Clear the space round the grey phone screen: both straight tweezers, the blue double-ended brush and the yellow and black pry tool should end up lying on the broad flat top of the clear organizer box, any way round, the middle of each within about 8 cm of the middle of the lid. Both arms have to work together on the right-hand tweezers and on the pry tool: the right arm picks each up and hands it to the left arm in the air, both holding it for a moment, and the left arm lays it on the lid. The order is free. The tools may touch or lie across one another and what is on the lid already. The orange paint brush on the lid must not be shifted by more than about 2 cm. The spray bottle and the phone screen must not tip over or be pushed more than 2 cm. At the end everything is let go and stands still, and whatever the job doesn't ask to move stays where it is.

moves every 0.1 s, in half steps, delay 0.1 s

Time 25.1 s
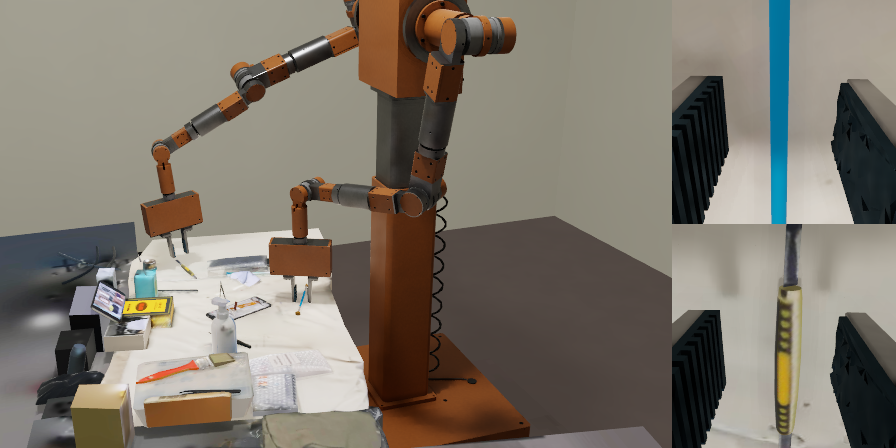C520 R386712761509600503584491554032e439597788 L476723708501600508600500490031e544640667 E500552

hold
L500500500500500500468
L499500502500500500468
L499500502500500500479
L500500500500500500491
hold
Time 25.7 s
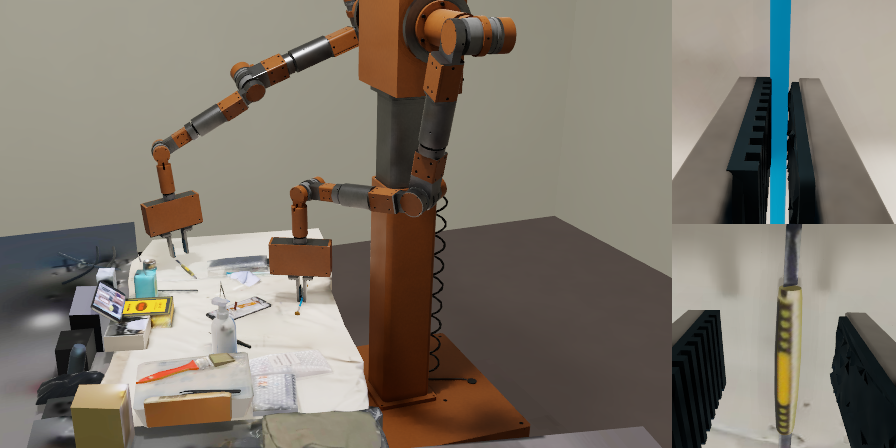C520 R386712761509600503584491554032e439597788 L476723708501600508600500490004e544640667 E500552

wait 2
L498490499
L499478497
L485448487500494500496
L475424475500488500496
L457420463499474502496
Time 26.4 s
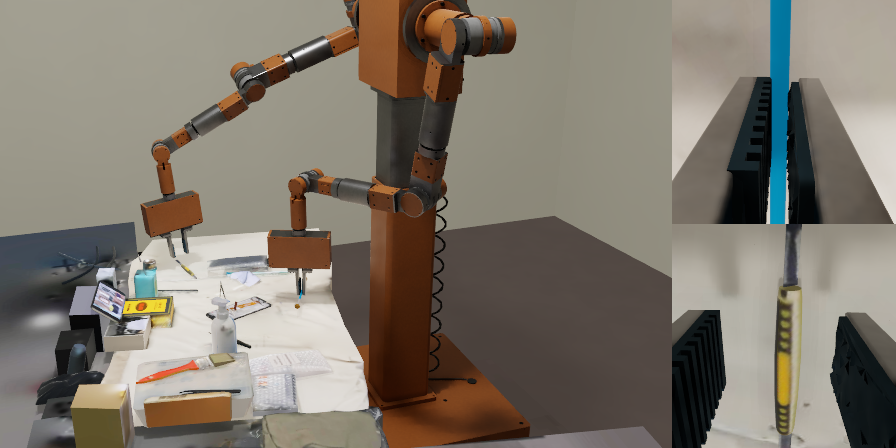C520 R386712761509600503584491554032e439597788 L474713705501600508600499494004e543640667 E500552

L446420453499464502496
L443420450502464501496
L441420449502464501496
L441418449499462502496
L441418449499462502496
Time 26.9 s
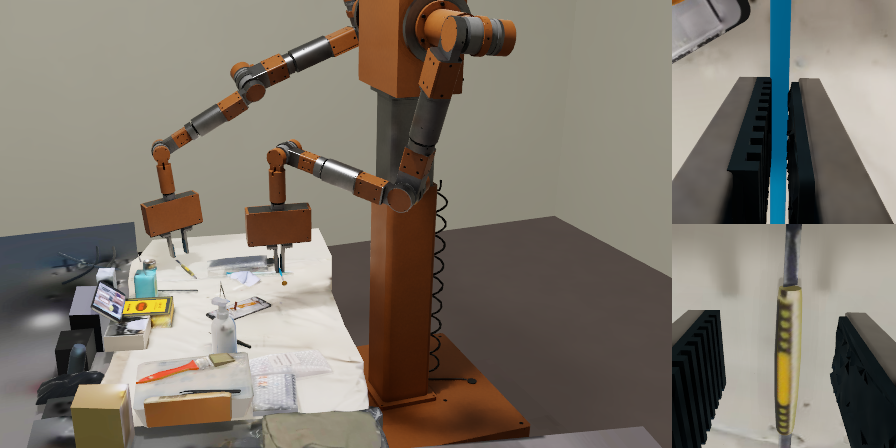C520 R386712761509600503584491554032e439597788 L461693693499600508597499526004e535637667 E500552

L441420447500464500496
L441418449502462501496
L441416449501462503496
L441418447499464502496e435464481
L463452471499480502496e460478481
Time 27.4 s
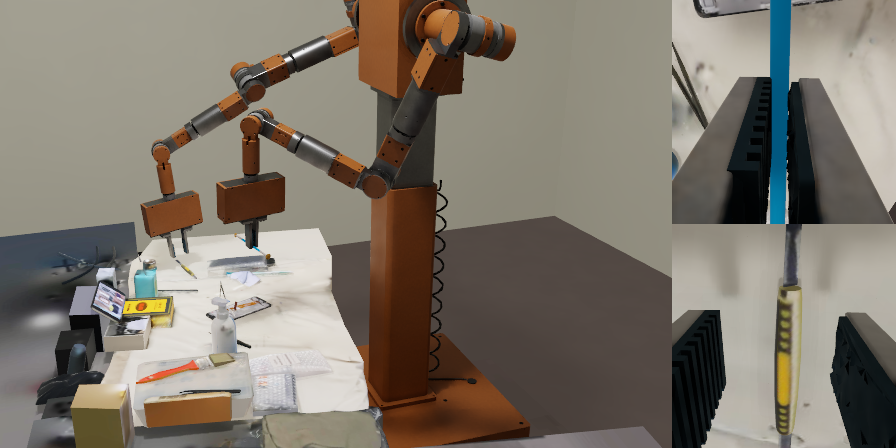C520 R386712761509600503584491554032e439597788 L444669678495600507579499561004e521629668 E500552

L485486493
hold
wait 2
L496504480499492497496e495498490
L481514429497472497496e485496463
L463522362493446496496e474490433
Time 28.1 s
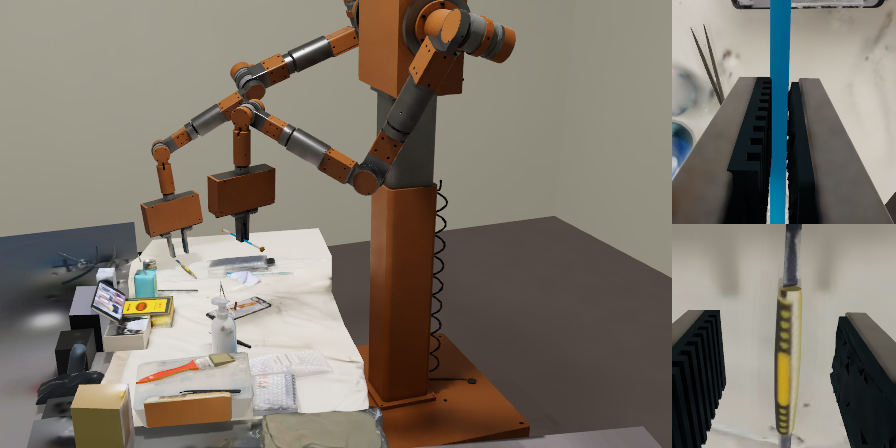C520 R386712761509600503584491554032e439597788 L442668673495600506574499567004e516626663 E500552

L454522304491426495496e463478406
L452508268492412499496e461468388
L461490252495406503496e463458383
L474476264498408506496e466450390
L483468293501416509496e473450403
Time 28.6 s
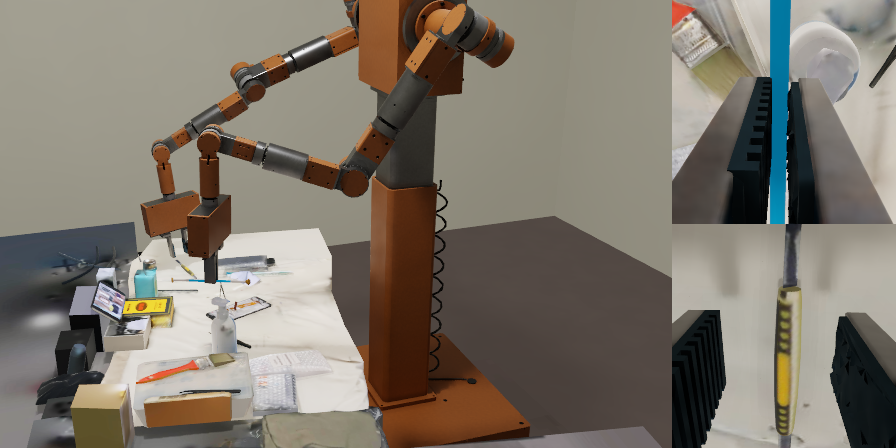C520 R386712761509600503584491554032e439597788 L431670610495600497497503600004e507618637 E500552

L493466340504436508496e481456422
L497476405503462505496e490472453
L499490466501486503496e497490482
L500498494
hold
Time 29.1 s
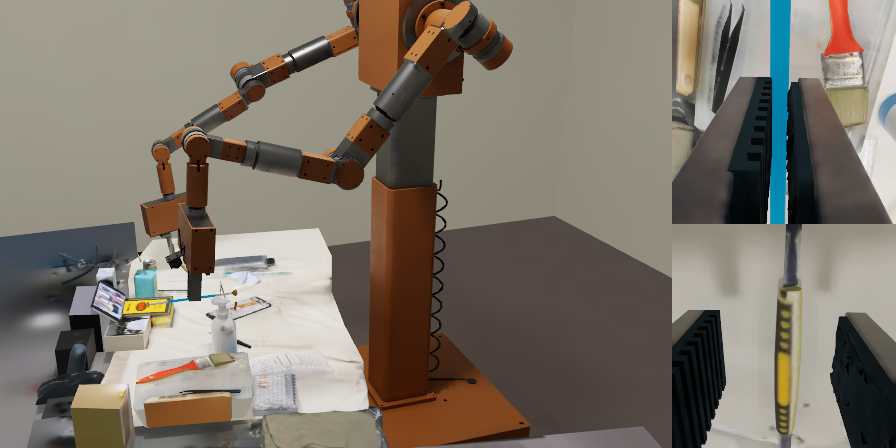C520 R386712761509600503584491554032e439597788 L430664588492600497466500594004e503611623 E500552

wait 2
L495510503e503502499
L482538511499504502496e504502493
L472572520e507502485
L475602524e509500478
L489620522e510500476
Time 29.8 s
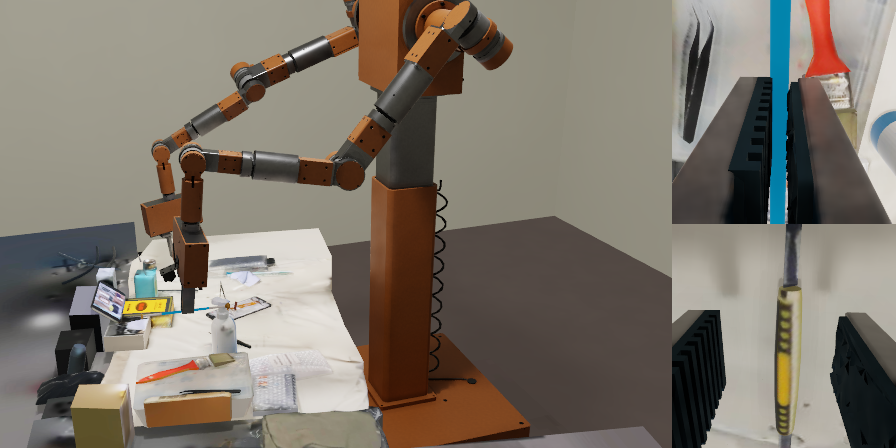C520 R386712761509600503584491554032e439597788 L423679592490599497467499594004e504611621 E500552

L508626513501498498496e511502478
L523614501499496497496e509502480
L530592493499494496497e507500484
L521556492499494497497e503498490
L508520494e502500494
